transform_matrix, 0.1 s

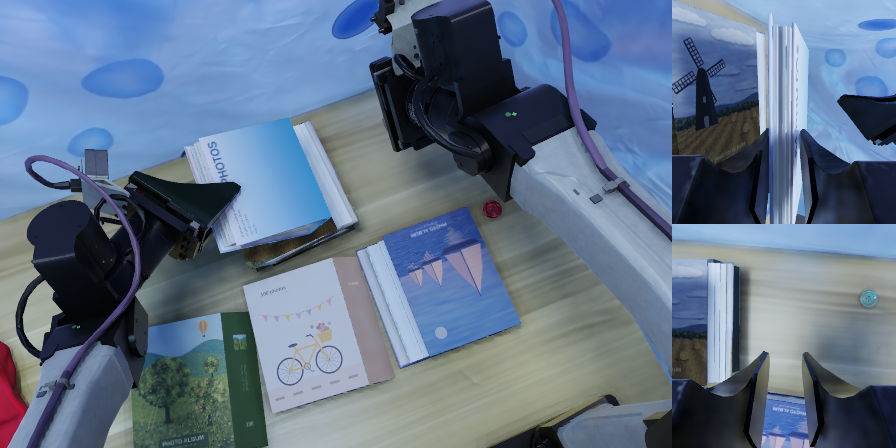R 434 -192 177, 71 8 -70, 8 -100 -3, 27. L 428 38 153, 62 -72 -32, 2 -39 92, 22. Camera 149 -2 762, 30 -11 -95, -38 -93 -1
right matrix: 0.705 0.079 0.705 0.434 0.035 -0.996 0.076 -0.192 0.709 -0.029 -0.705 0.177; gripper: 0.027
left matrix: 0.782 0.020 0.623 0.428 0.580 -0.390 -0.715 0.038 0.229 0.921 -0.317 0.153; gripper: 0.022

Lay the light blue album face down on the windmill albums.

right matrix: 0.712 0.049 0.700 0.461 0.025 -0.999 0.044 -0.256 0.701 -0.014 -0.713 0.138; gripper: 0.036
left matrix: 0.747 0.020 0.665 0.442 0.618 -0.390 -0.682 0.014 0.246 0.920 -0.304 0.142; gripper: 0.000
